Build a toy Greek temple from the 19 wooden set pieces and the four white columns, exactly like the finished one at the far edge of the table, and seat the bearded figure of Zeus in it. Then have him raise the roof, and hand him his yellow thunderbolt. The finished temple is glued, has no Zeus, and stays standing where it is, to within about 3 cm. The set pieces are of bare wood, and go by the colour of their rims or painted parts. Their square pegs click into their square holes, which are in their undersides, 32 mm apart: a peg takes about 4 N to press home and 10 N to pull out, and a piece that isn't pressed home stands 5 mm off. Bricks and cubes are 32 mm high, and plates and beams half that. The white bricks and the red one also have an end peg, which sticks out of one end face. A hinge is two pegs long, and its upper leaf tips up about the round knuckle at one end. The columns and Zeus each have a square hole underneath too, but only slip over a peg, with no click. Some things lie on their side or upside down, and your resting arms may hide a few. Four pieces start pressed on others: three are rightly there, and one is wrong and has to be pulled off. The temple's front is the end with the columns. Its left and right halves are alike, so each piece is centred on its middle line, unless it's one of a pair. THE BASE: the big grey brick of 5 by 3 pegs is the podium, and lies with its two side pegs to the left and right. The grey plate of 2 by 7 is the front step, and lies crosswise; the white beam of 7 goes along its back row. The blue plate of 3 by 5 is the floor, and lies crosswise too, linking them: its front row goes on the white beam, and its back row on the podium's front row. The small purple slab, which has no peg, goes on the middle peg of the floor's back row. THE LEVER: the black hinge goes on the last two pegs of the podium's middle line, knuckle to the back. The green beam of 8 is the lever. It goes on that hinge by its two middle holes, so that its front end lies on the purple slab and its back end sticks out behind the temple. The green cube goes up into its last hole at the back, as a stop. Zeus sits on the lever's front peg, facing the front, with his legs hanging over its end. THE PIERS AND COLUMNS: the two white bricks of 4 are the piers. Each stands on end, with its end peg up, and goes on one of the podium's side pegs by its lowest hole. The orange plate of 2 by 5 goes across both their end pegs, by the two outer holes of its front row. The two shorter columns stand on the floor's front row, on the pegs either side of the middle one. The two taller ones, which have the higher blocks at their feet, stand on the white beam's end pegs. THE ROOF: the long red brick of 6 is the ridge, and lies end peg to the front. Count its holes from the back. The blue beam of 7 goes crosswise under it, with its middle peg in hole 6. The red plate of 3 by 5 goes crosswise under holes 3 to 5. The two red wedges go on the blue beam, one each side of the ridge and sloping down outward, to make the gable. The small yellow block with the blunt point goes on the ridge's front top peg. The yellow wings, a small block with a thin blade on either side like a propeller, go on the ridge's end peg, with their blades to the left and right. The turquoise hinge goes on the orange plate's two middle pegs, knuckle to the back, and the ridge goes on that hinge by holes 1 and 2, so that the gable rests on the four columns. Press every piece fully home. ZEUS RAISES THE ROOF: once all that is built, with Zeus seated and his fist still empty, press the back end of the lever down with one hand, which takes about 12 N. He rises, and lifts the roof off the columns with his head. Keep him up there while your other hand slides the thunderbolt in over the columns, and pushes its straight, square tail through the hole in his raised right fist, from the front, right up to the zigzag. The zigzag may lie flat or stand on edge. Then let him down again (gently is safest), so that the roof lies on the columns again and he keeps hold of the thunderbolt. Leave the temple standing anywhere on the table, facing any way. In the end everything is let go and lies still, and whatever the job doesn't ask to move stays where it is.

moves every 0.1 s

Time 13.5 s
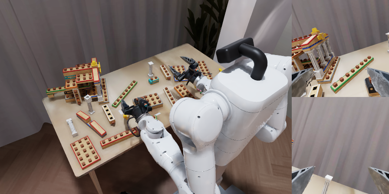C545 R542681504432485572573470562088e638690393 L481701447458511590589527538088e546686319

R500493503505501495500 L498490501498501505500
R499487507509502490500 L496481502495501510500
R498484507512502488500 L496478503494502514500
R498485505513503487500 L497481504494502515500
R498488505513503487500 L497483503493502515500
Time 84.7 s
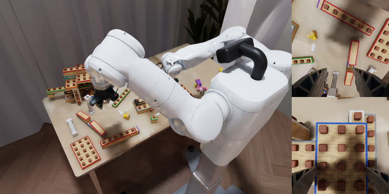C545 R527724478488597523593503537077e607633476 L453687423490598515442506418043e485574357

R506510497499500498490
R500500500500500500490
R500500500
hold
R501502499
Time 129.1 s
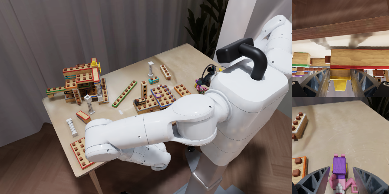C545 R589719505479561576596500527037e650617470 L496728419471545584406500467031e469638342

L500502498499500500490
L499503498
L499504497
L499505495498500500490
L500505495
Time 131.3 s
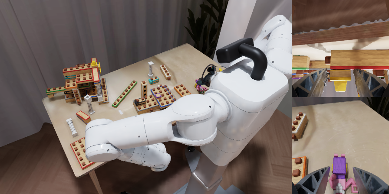C545 R589719505479561576596500527037e650617470 L495728418470546584406499467043e469638342

L504471487498498498500
L497470505494494494500
L486475526491490492500
L483477538493490492500
L485484536494491493500e497492510
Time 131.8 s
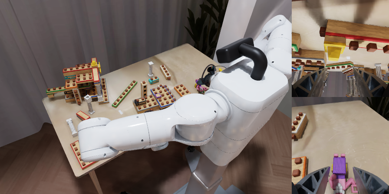C545 R589719505479561576596500527037e650617470 L490718424465561571412504452043e467628337

L488488529495494495500e498496510
L487490528495493494500
L484492531493491493500
L487491528495493495500
L485491527495493495500
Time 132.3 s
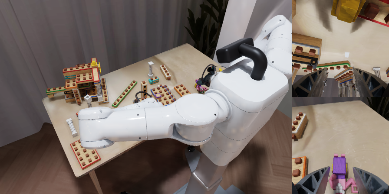C545 R589719505479561576596500527037e650617470 L483715437464574557421508440043e466625347

L484495529492491493500
L485492527495493496500
L485492526495493495500
L484495527492491493500
L484491527495493496500
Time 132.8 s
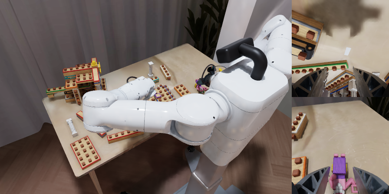C545 R589719505479561576596500527037e650617470 L477713450466584541431507428043e467623360

L484493526494493495500e504503523
L483496528492491493500e507505529
L485494527495492495500
L484496526494492495500
L483499526493492494500
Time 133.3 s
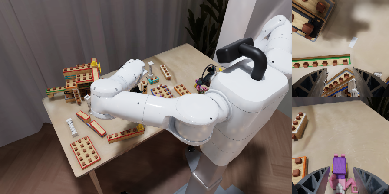C545 R589719505479561576596500527037e650617470 L470712463471592525442504418043e471624374

L482496527495492495500
L488498515496494497500
L492505511497496498500
L494511509497497497500
L494511507498497497500
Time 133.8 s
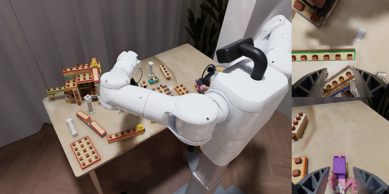C545 R589719505479561576596500527037e650617470 L465714470475595516450501414043e476626385

L494507506499497498500
L496506505498498499500
L498505505
L497505504499499499500
L497506504499498498500
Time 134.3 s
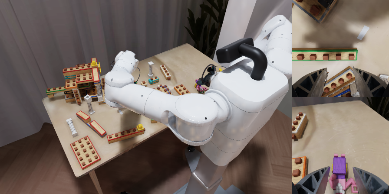C545 R589719505479561576596500527037e650617470 L463717473476596513453500412043e479628389

L498506505
L499503503499499499500
hold
hold
hold
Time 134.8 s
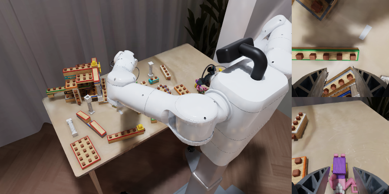C545 R589719505479561576596500527037e650617470 L462718474477597512454500411043e480630391

hold
L500500500500500499540
L500500500500500500540
L500500501500500500529
L500500500500500500510
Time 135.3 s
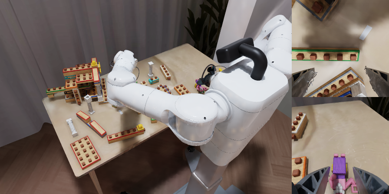C545 R589719505479561576596500527037e650617470 L463718474477597512454500411084e480630391

hold
hold
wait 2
L498513503500501500500
L496523505500502500500
L497520501
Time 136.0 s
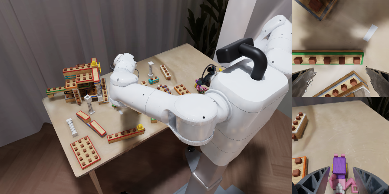C545 R589719505479561576596500527037e650617470 L462723475478597512452500412086e482632393

L496515500
L497514501
L498515500
L498508500
L499507500
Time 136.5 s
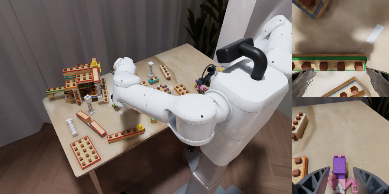C545 R589719505479561576596500527037e650617470 L461729476478597512453500412086e485636395

L499508500
L499509499
L498508500
L498507500
L499507500
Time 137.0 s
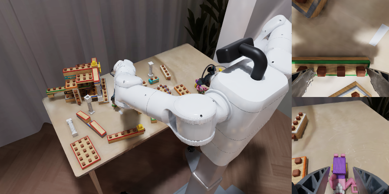C545 R589719505479561576596500527037e650617470 L461733476478597512453500412086e486638396

L499505500
L500503500
hold
hold
hold
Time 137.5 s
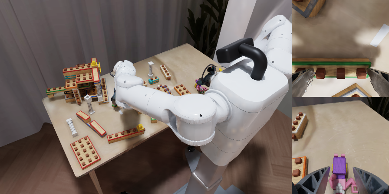C545 R589719505479561576596500527037e650617470 L461734476477597512453500412086e487639396

R500500500500501500522 L500500500500501500460
R500500500500501500522 L500500500500500500460
R499500500500500500513 L500500500500500500460
L500500500500500500460
L500500500500500500460
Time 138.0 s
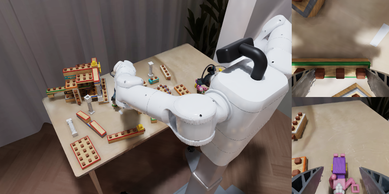C545 R589719505479561576596500526059e650617471 L461734476477597512452500412078e486638396

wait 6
L500485500
L500470500500502500490
L499473503
L503473501501504499490
L506469498500506499490
